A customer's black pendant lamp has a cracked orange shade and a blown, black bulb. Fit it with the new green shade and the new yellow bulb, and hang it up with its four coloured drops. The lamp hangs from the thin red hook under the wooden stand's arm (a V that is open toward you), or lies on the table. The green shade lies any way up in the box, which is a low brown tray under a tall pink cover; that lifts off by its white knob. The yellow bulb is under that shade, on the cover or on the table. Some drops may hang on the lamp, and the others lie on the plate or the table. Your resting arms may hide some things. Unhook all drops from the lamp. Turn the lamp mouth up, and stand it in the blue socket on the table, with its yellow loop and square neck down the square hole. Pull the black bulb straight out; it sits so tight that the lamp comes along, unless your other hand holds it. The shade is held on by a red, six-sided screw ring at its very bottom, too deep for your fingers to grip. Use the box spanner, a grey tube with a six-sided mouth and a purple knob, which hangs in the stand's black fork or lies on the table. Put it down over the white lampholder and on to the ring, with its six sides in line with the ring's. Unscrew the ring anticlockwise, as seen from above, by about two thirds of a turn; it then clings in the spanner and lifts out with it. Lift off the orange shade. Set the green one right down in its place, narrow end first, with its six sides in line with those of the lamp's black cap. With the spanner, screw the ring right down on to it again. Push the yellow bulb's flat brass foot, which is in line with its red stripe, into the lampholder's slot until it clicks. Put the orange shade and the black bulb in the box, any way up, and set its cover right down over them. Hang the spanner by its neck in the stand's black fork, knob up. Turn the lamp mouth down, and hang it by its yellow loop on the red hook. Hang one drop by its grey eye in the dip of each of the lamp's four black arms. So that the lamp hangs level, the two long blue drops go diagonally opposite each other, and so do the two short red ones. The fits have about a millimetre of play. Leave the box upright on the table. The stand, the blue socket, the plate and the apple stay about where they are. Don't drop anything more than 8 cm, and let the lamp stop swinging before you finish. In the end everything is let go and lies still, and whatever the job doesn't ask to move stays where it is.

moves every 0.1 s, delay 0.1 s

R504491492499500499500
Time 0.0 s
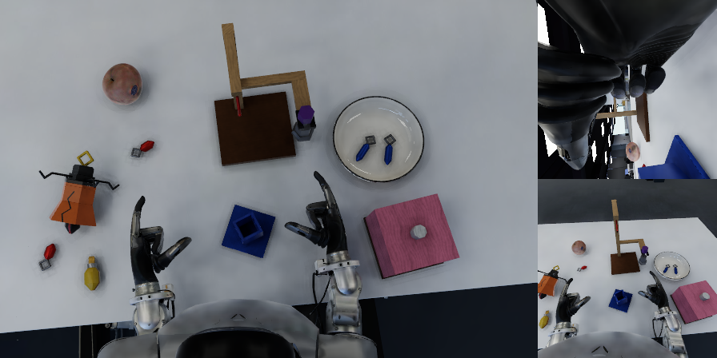C575 R517717297411482541461486409090e534711216 L461712287570483570430508571090e459702204

R508481485499500497500
R514468474498501494500
R519459469498502492500
R523455465498502487488
R526455464499502484488
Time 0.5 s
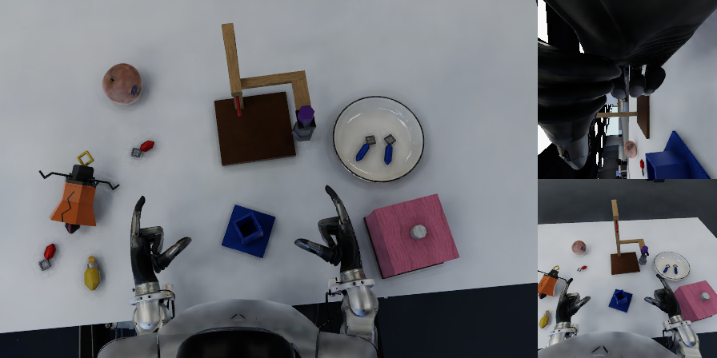C575 R522707286410493542459486410087e537704205 L461712287570483570430508571090e459702204

R534462461499503478481
R541468459498504473486
R553483468495504468480
R561495477491503465485e519460487
R567511495487503467485e536474504
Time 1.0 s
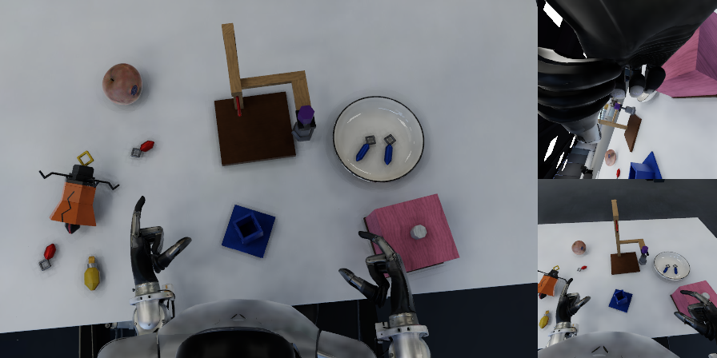C575 R540696270416529545452497412052e543687192 L461712287570483570430508571090e459702204

R569520508484504470491
R561521517487504477500
R553520517490505482500
R544517515494504488500
R538515514495503491500
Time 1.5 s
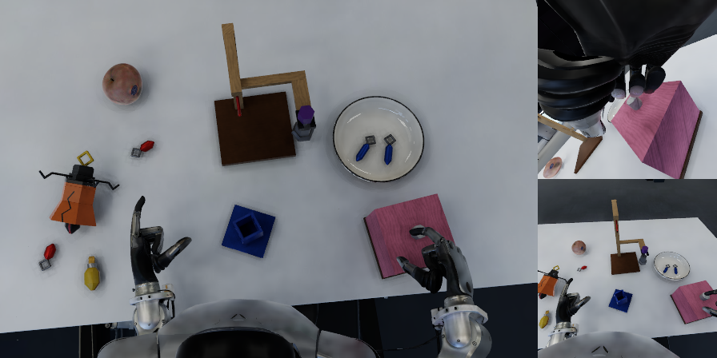C575 R562704276433563538451500413040e559682198 L461712287570483570430508571090e459702204

R532512512496503493500
R528509511497502494500
R520505506499502496500
R513501502499502497500
R508498499
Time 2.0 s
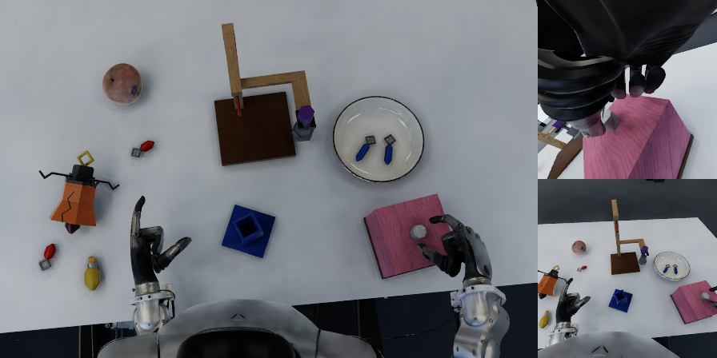C575 R571709281437569536450500413040e564683206 L461712287570483570430508571090e459702204

R507496500
R507496500
R507496500
R506496500
R504497500
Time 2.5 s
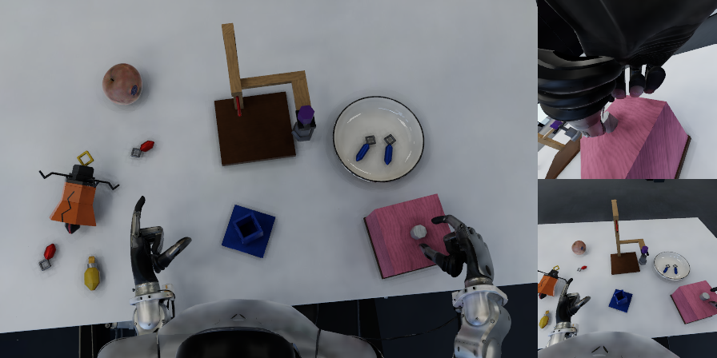C575 R573709281438570536449500414040e565683206 L461712287570483570430508571090e459702204

R503499500
hold
hold
hold
hold
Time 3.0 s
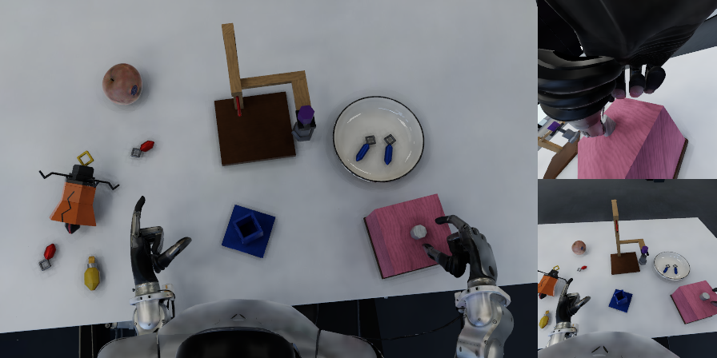C575 R574709281439570537449500414040e565683206 L461712287570483570430508571090e459702204

R493505503
R488510506
R486513507
R488513506
R493509503
R496505502
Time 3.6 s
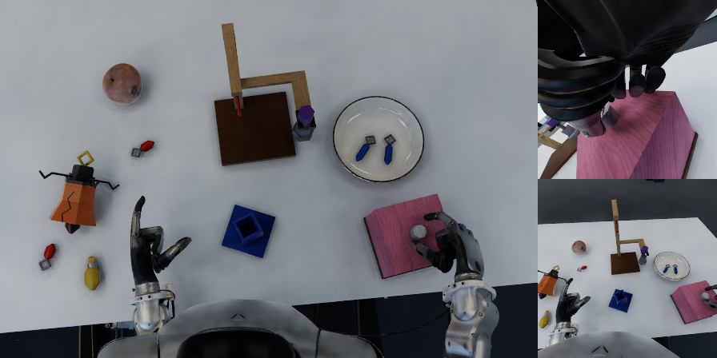C575 R570712283440571536449501414040e565684207 L461712287570483570430508571090e459702204

R498503500501500500472
R499502500501500500472
R499501500501500501492
R499501500500501501493
R499501500500501501493
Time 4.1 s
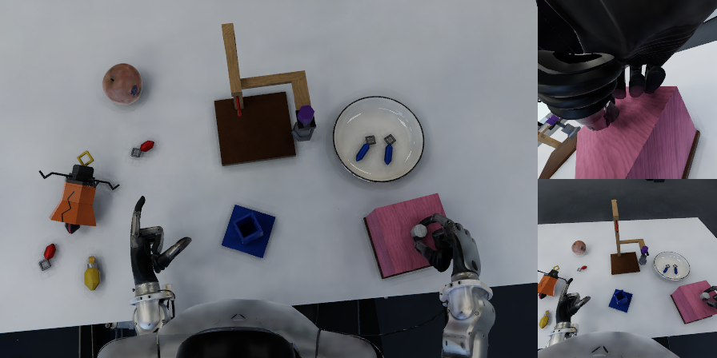C575 R569713283440571536449501414021e564684207 L461712287570483570430508571090e459702204

R499501500500501501493
R499489500
R499478499
R499466500
R500459502
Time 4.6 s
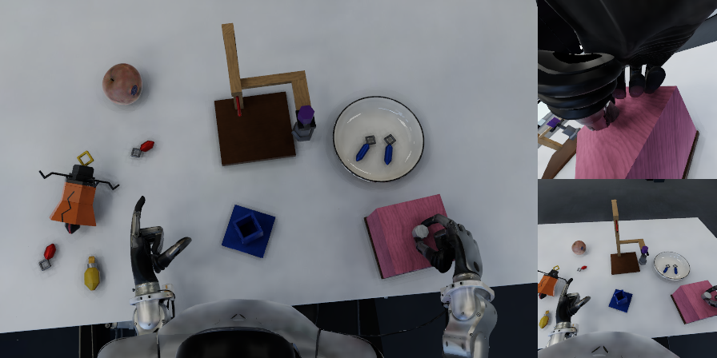C575 R569709283439571536448500415021e565683206 L461712287570483570430508571090e459702204

R500458502
R500458501
R499460500
R499461500
R501464501503502500490
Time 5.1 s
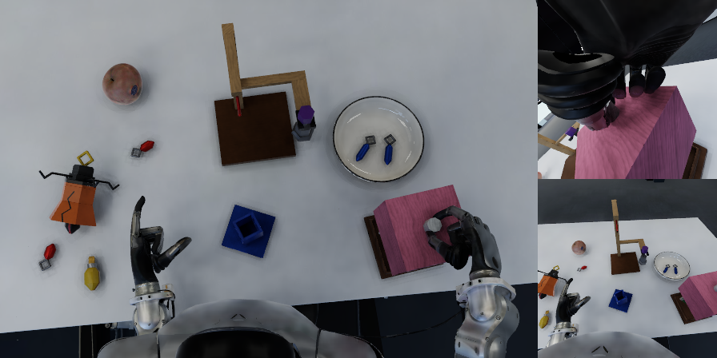C575 R569693283439570537448500414021e567678206 L461712287570483570430508571090e459702204

R503467503504503500490
R513469510508506503490
R521469518513508505490
R537478531523513511490
R547490540530516516490
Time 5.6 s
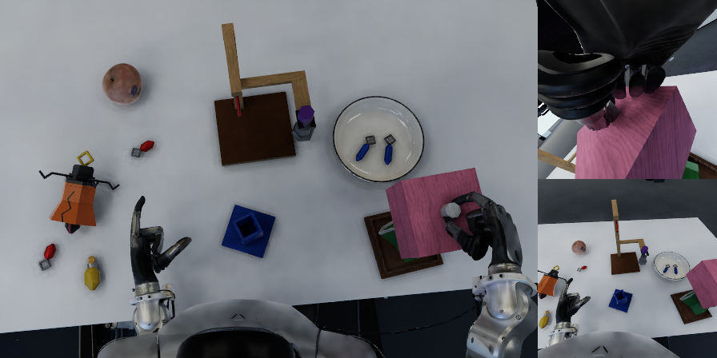C575 R573680288439562550442508419021e569677211 L461712287570483570430508571090e459702204

R550506544525515516490
R548518544516513513490
R547527542498513505490
R546531540484513499490
R542537530471513493490
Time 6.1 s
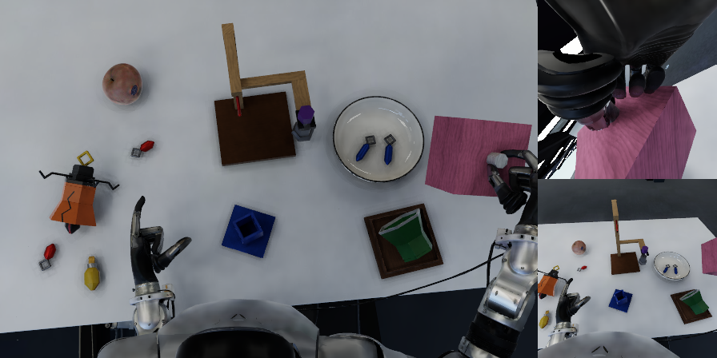C575 R593683308444535575424513437021e572684227 L461712287570483570430508571090e459702204

R540543520466513491490
R528554501469512491490
R520559488476511492490
R509547487487507494490
R503528496496503496490
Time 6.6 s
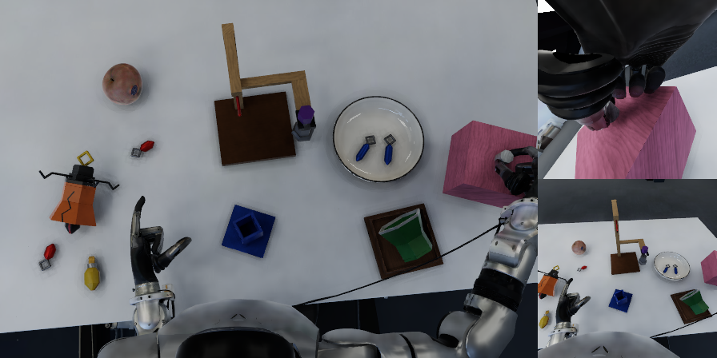C575 R605705313460568562415497448021e574680241 L461712287570483570430508571090e459702204

R503509500500501496490
R503498502501500496490
R503493502502500497490
R502492502
R502492502
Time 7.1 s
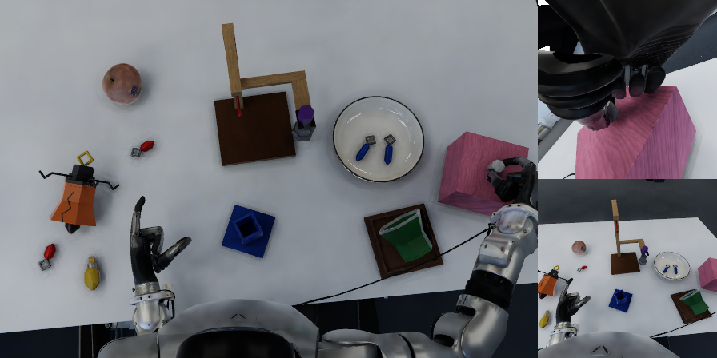C575 R605712312463570560414497450021e573683241 L461712287570483570430508571090e459702204

R502491503
R502492503
R502494502
R502496501
R501498500
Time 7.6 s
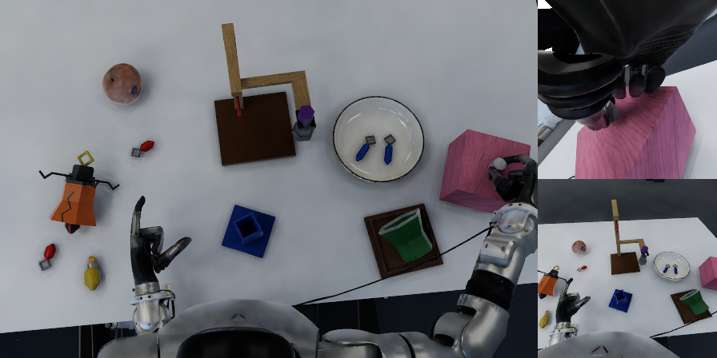C575 R605710312463570561414499449021e573682241 L461712287570483570430508571090e459702204

hold
hold
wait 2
R502499498499500498490
R504497496499500497490
R503504497
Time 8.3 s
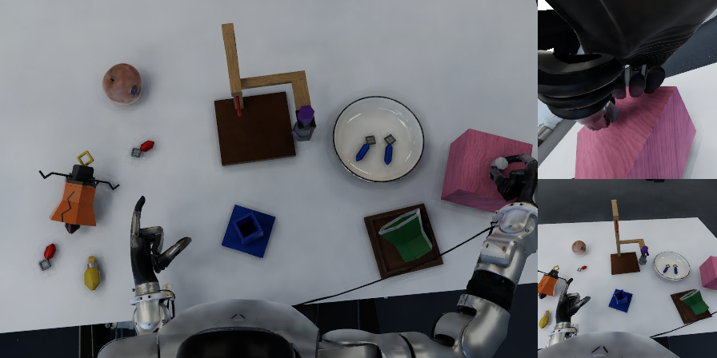C575 R606709312464570561414500449021e573682241 L461712287570483570430508571090e459702204

R500512500
R499517501
R499519500
R499513500
R499507500
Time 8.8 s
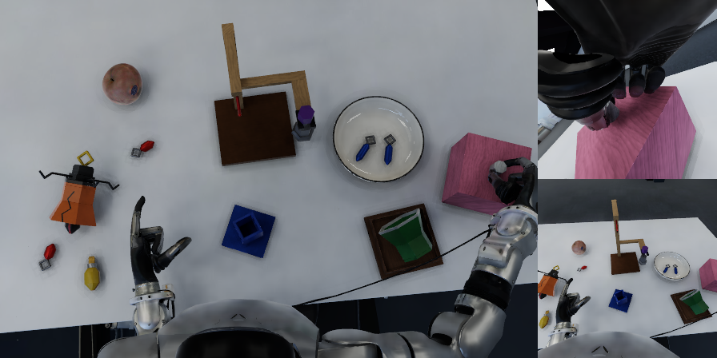C575 R607713312466571561414502450021e572684241 L461712287570483570430508571090e459702204

R498504500500500501520
R498504501500500501520
R498504501500500501512
R498505500
R498505499
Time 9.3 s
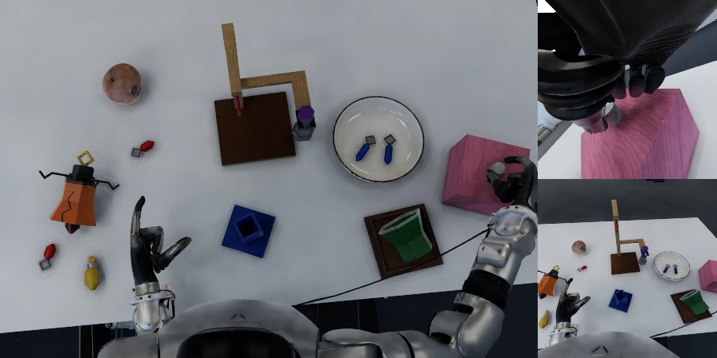C575 R607713312466571562414503450033e572684242 L461712287570483570430508571090e459702204

R499503499
R499503499
R499502499
hold
hold
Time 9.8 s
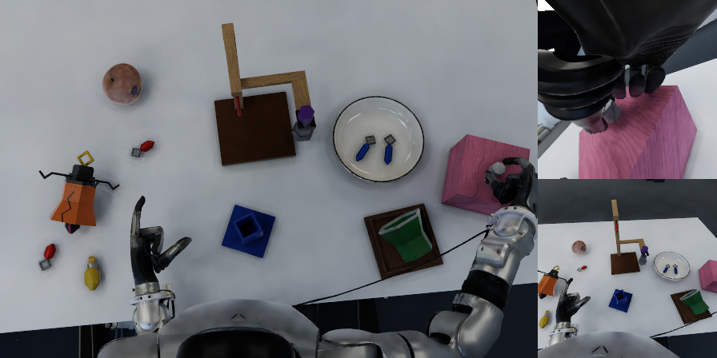C575 R606714312466571562414502450033e572684241 L461712287570483570430508571090e459702204

hold
hold
R504493495
R507486489
R509479484500499502500
R508475484502499503500
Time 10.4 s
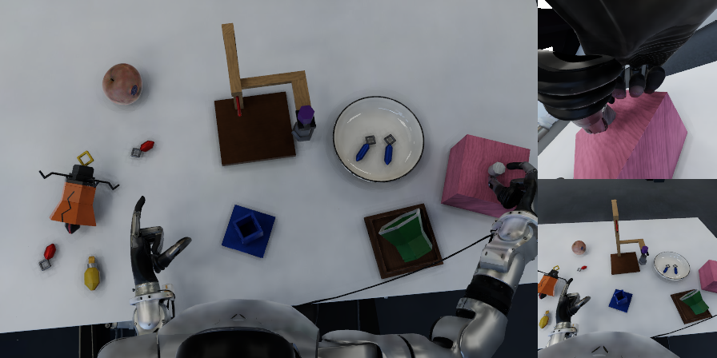C575 R608713309466572560413501450033e573683238 L461712287570483570430508571090e459702204

R502479477503499506500
R496482470504499508500
R484486464507499512513
R476487462510499515513
R467493464512499518516
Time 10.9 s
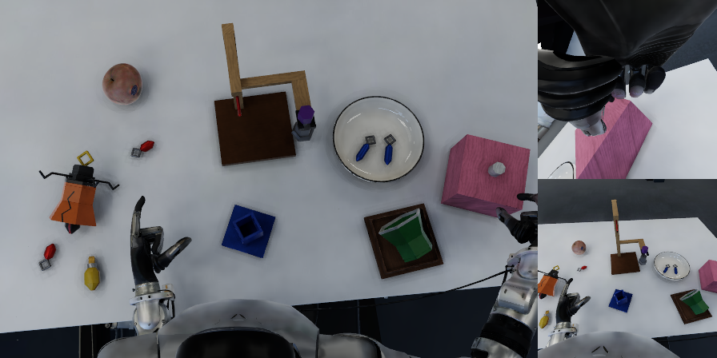C575 R607711292458568559414490450041e573679224 L461712287570483570430508571090e459702204

R463499466513500519512
R456511470510500522518
R452519473507499525514
R454525483505498525509
R457530488503499524505
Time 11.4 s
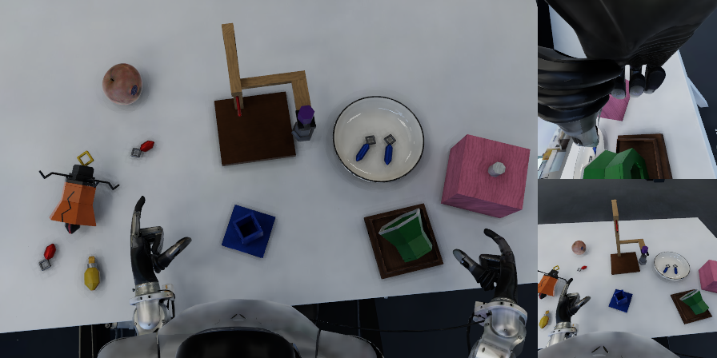C575 R590717276439543567420467449065e565684206 L461712287570483570430508571090e459702204

R467526493502500518500
R475521494501500512500
R486511496500500506500
R493505497
R498502497
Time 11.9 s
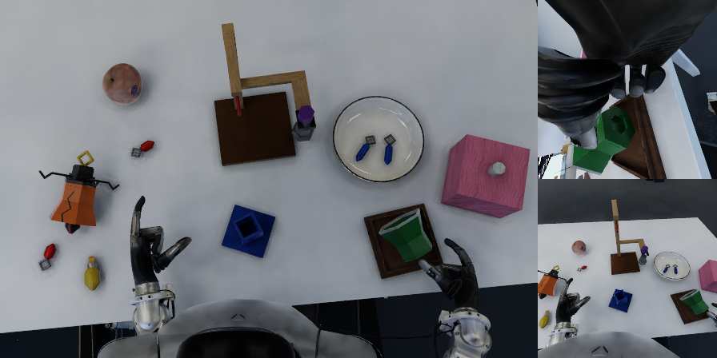C575 R578726274432527568429453448067e559689204 L461712287569483570430508571090e459702204

R499502497
R500502496
R500502496
R500501497
hold
hold
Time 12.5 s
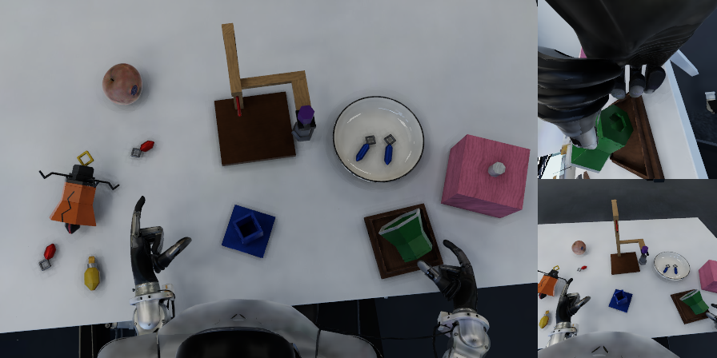C575 R578726273432528568429452448067e559689203 L461712287569483570430508571090e459702204

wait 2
R494503506
R489506511501500500500
R486508513
R487507511
R492505507
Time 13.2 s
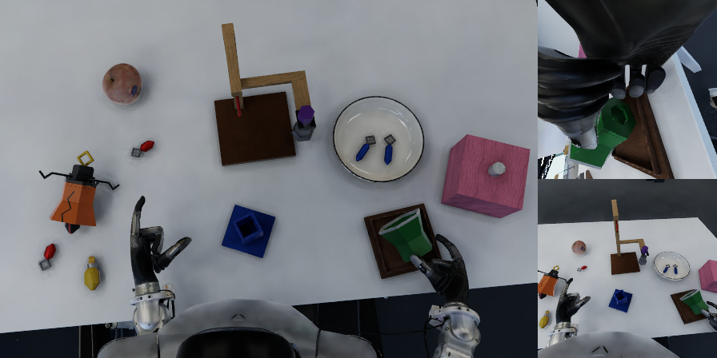C575 R574727277432526569429452448067e559691204 L461712287569483570430508571090e459702204

R496503503
R499502501500499499473
R499501501500499499473
R499501501500500499489
R500501500500500499494
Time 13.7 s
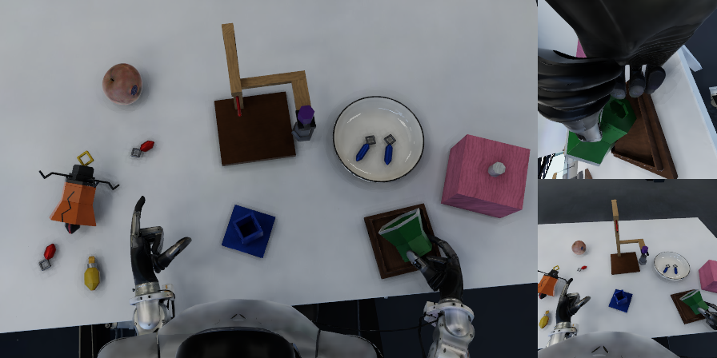C575 R573728278432526568430452448053e558692205 L461712287569483570430508571090e459702204

R500501501500500499494
R500501500499500499494
R500493500499500500504
R500484499
R501476499
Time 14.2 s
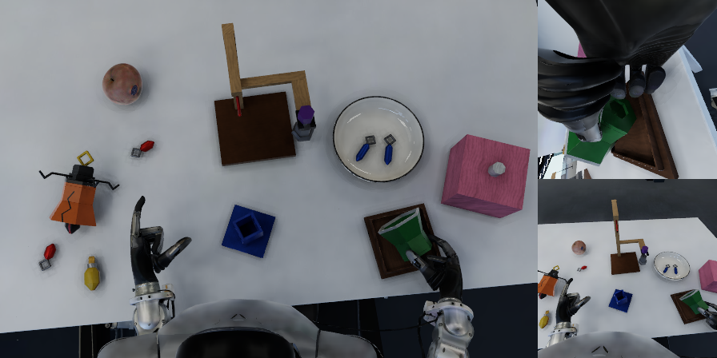C575 R573727278432528568429452448053e559691204 L461712287569483570430508571090e459702204

R501470502
R501466503505499499500
R500464502507497498500
R484458509515492495490
R468453517521486492490
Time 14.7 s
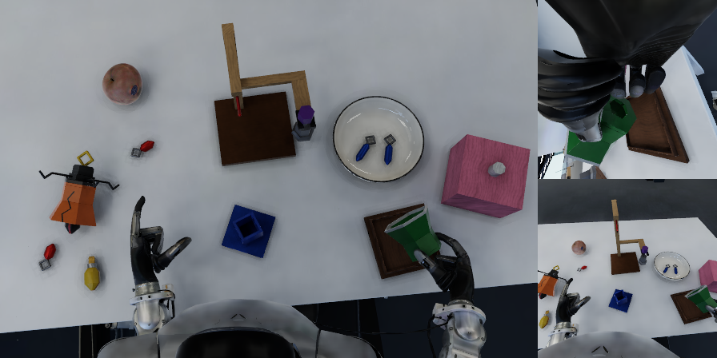C575 R573716277431527568429456446053e559686202 L461712287569483570430508571090e459702204

R451453524528481489490
R444457526531479486490
R437461525534479487490 L501489502505504503500
R435463522536479488490 L502477504510507506500
R433465519538482490490 L504468506514510507491
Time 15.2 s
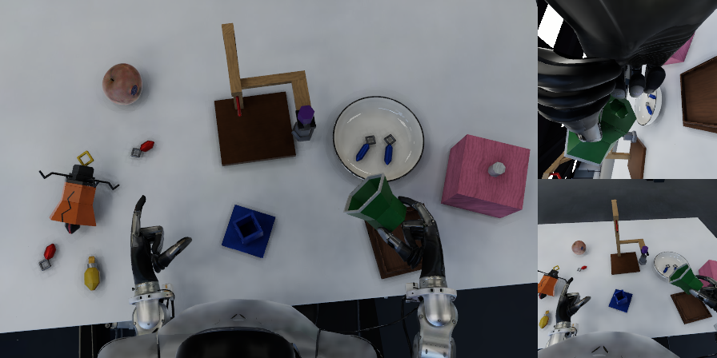C575 R551697288417511555444497417053e557693205 L461711287572483568432506573090e458703205

R432467518538483492490 L504465506516510506491
R430468516535485493490 L511463505520512507477
R431469516531487494490 L517459505523514509481
R437472513524489495490 L523459504526517515474
R443475511518491495490 L526462504526518521481
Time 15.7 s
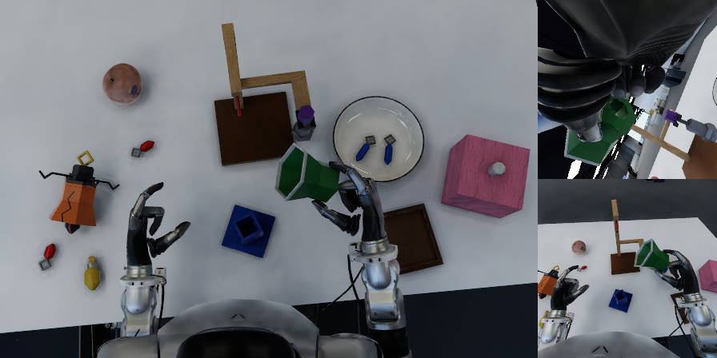C575 R523682297408495538464548420053e551707222 L466694290585476546449476582056e452705211

R458482507511493496490 L523465503524516523479
R469486505507495498490 L518470503520514522486
R482492501504497500490 L515468502518512520493
R490495499502498500490 L514466503517512518500
R495496498 L515477503512508513500
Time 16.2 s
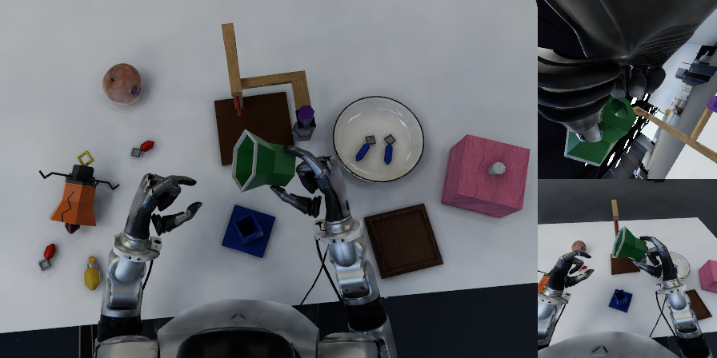C575 R509676300405494531472560425053e547711233 L476679292599496516485437576027e443708225

R496496498 L516488503508505508500
R495495497502498501490 L511496502504502504500
R495495497503498501490 L505498501503501502500
R496495497502498501490
R498496498 L499498501
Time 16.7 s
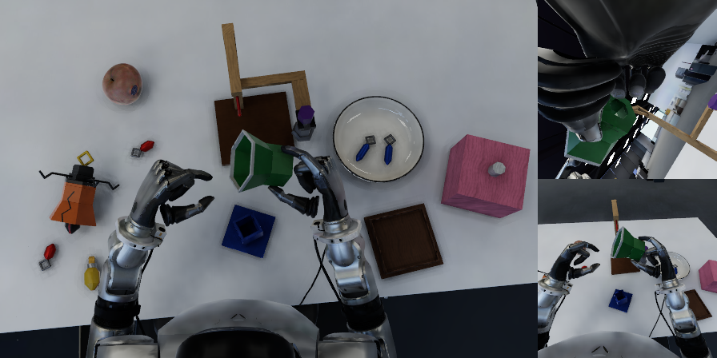C575 R508676300405494530472560425053e547711233 L481675293599505510497429571027e440707233

R499498499 L499498502
L499498502
L499499502
L499499502
hold
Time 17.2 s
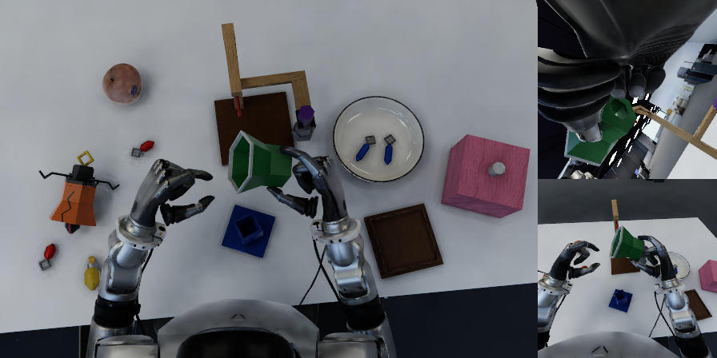C575 R508675300405494530473561425053e547711234 L481674293599505509497429570027e440707233

hold
hold
hold
L509501502499500500500
L519502503
L527504503499501499500
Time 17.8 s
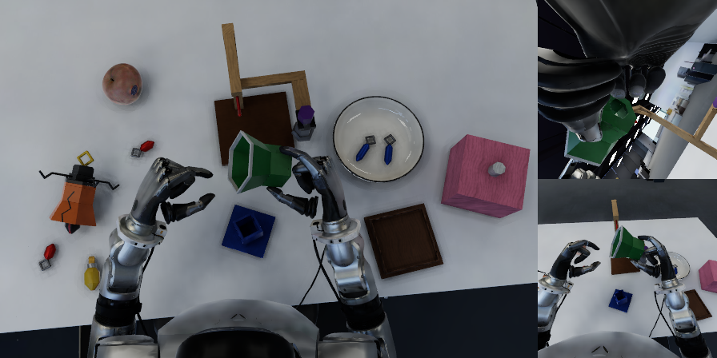C575 R508675300405494530473560425053e547711234 L483674294599504510496429571027e441708234

L530503502
L526503501
L521504501
L513503500
L507502499
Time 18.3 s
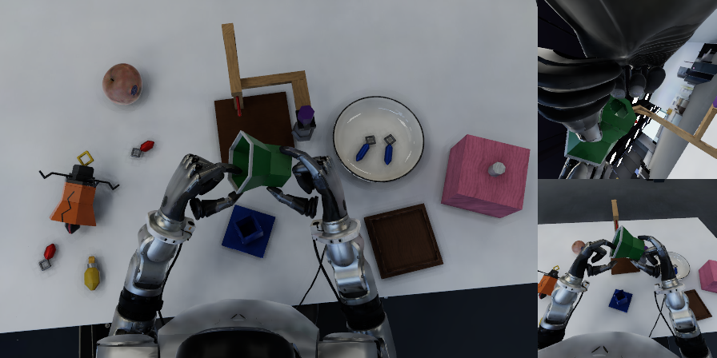C575 R508675300405494530473560425053e547711234 L493675296599503510495429571027e447710237

L503501499499501500475
L502500499499501500475
hold
hold
hold
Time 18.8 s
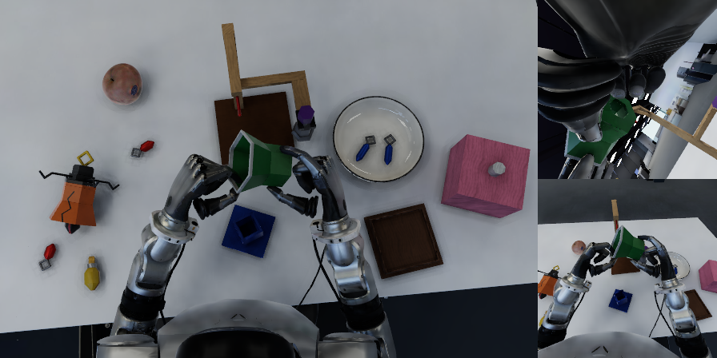C575 R508675300405494530473560425053e547711234 L494676295599505509497430571002e448710237

hold
hold
hold
hold
R500500500501500500522
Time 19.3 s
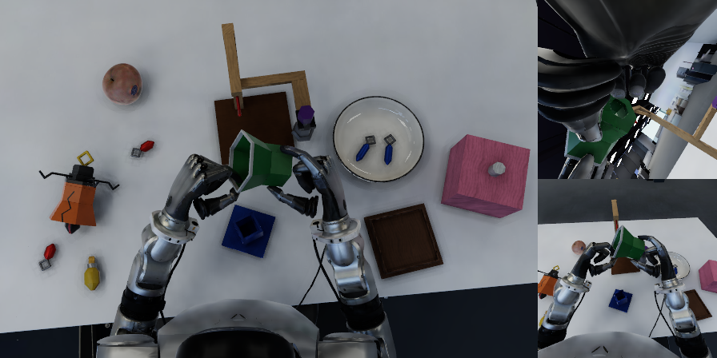C575 R508675300405494530472560425053e547711234 L494676296599505509496430571002e448710237

R500500500501500499522
R500501501500500499513
R501503503
R501503503
R501502501
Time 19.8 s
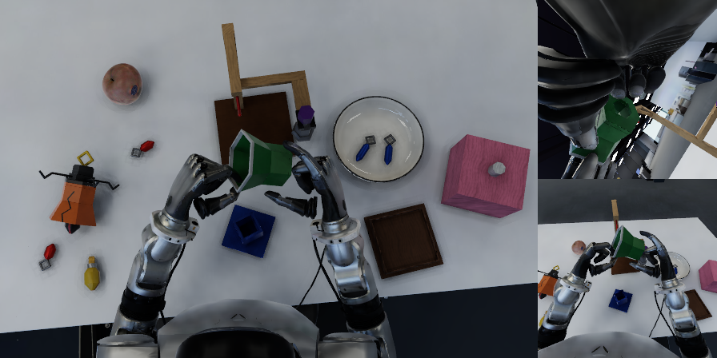C575 R507675299404493529473561426068e547711234 L494676296599505510496430572002e448710237

hold
hold
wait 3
R509500497
R517501495
R523501492
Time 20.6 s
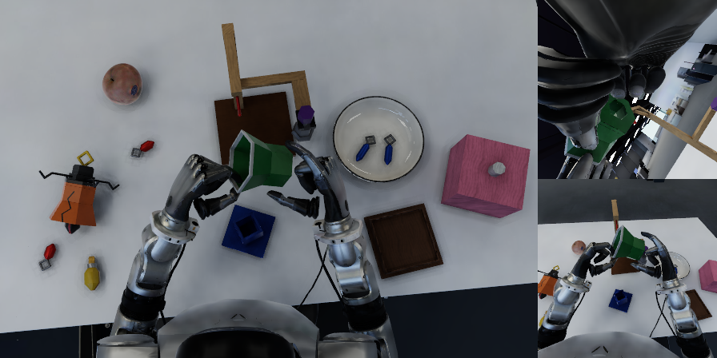C575 R509676299405495530473561425068e548711233 L494676295599504509496430571002e448710237

R525500491
R529499491
R531497490
R540487490
R548476489500500500500
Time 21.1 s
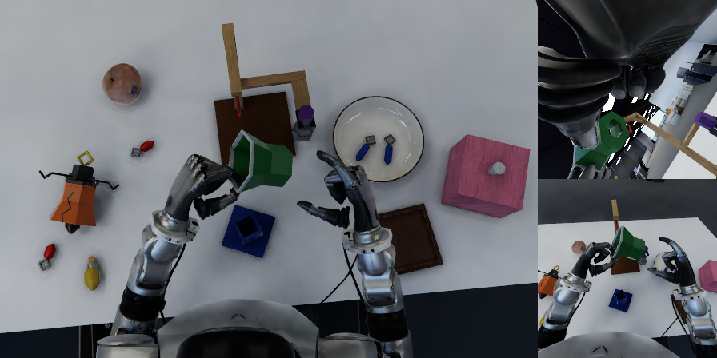C575 R521676296404495529474560425068e553707227 L494676295599505509496430571001e447709237

R550469490501500501500 L508505493502505508500
R548467492501501503500 L516509486504509516500
R539473494501502504500 L529517487506517531500
R530480495501501503500 L537523493506522541500
R518489497 L541538490509525546500
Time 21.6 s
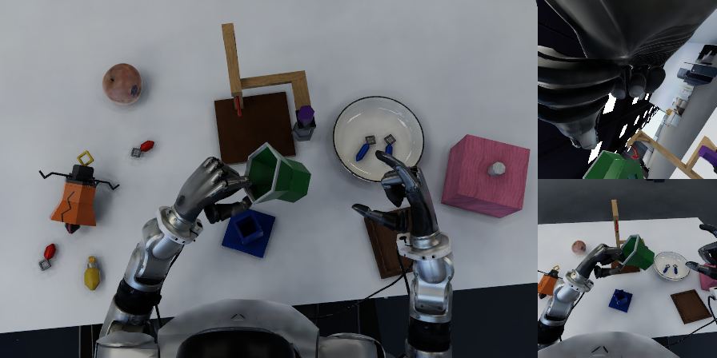C575 R539665292404495529474560425068e562700225 L501678292595530495526428564001e445708242

R510495499 L541552485509525546500
R504497499 L537559472511523539500
R503498499 L533560462512520532500
R503498499 L526555461511515524500
R503498499 L522548465510512519500
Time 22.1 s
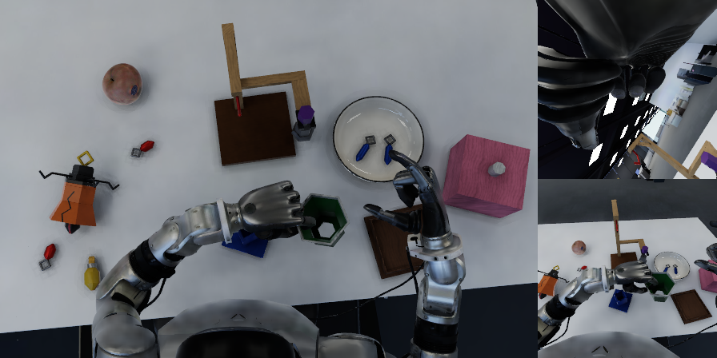C575 R542664292404493529473560425068e563699224 L517696282559577476579450535001e445702258

R502499500 L515542473508507514500
L511539478506505512500
L506534488504503509500
L504529496502502506500
L501519500501500503500
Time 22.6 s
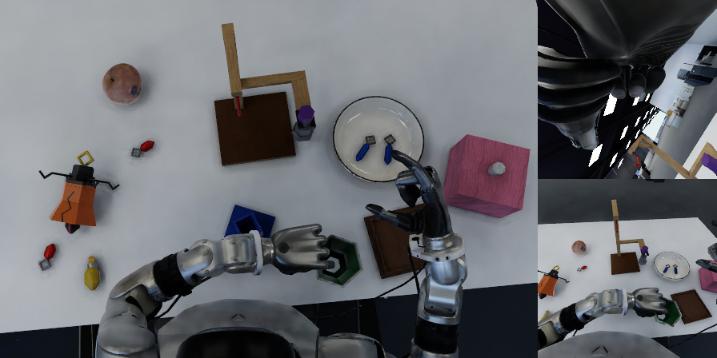C575 R542663292405493529473560425068e563699224 L525715269536591479593467517001e450704256

L501508501
L501502502
L501501503
L501500503
L500500503
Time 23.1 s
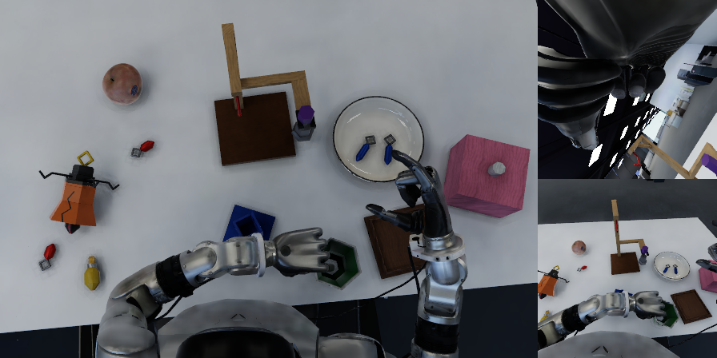C575 R542663292405493529473560425068e563699224 L525719268534592480594469516001e450705255

L500500502
L500500502
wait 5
L500506500
L500513501500501498500
L499517501
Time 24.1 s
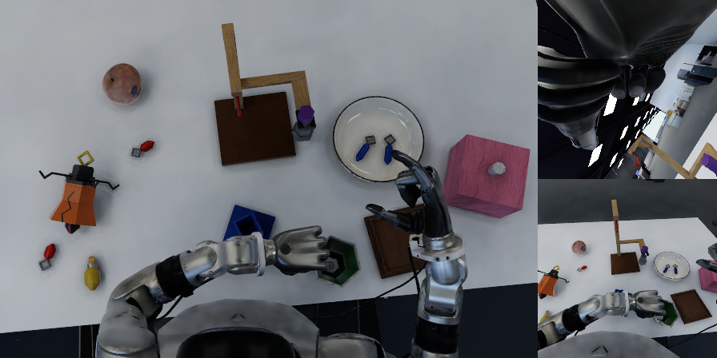C575 R542663292405493529473560425068e563699224 L525720269535591480593468518001e450705255

L498519499500501498500
L499512499
L499506499
L500502499501501501525
L500501498500501501525
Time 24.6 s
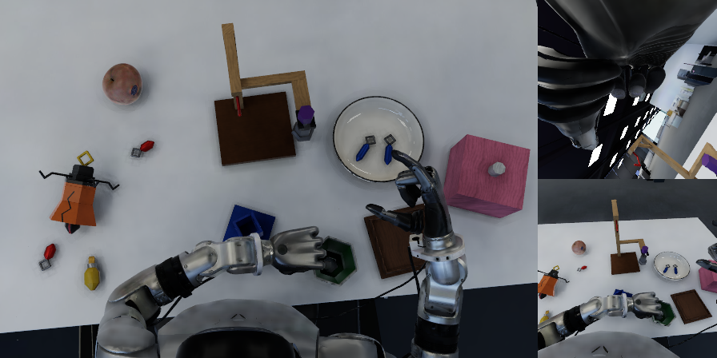C575 R542663292405493529473560425068e563699224 L525725270537591480592466518001e449705254

L500501498500501501515
hold
hold
hold
hold
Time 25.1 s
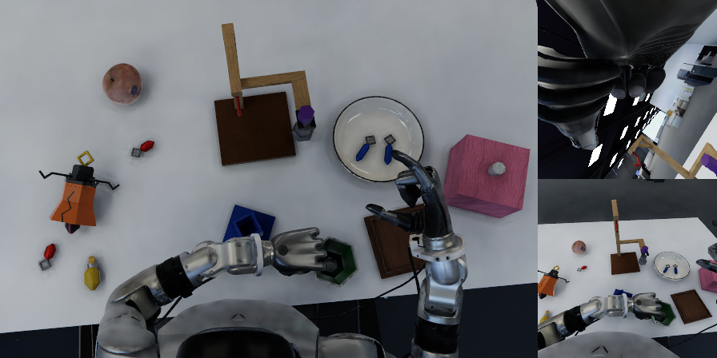C575 R542663292405493529473560425068e563699224 L525725269537591480593466517020e449705254

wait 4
L496491502
L493482504
L490475505502500499500
L489475506503500500500
L478480509505499502500
L469485511506499503500
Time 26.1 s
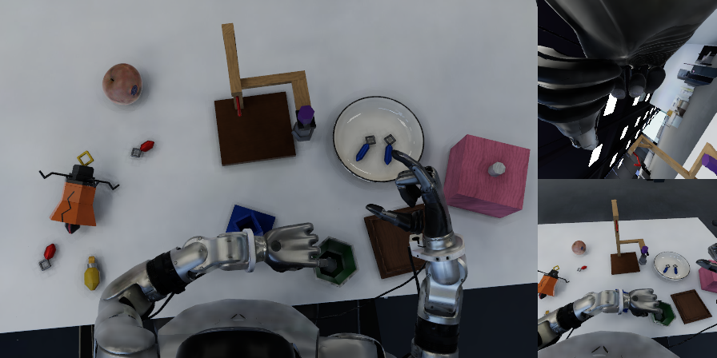C575 R542663292405493529473560425068e563699224 L521718271534592481594468516021e445703255

L458490513509499505507
L453491513511499505507
L447492515514499505511
L445492516515499505509
L443491517518500506513
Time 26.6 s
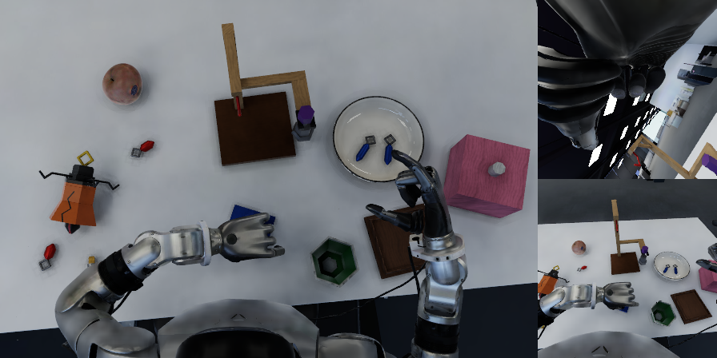C575 R542663292405493529473560425068e563699224 L499716276524597496596476514030e431695252

L441491518520501507510
L435491521524502510514
L431490523526502513511
L427490526528503519516
L425490529529505523513
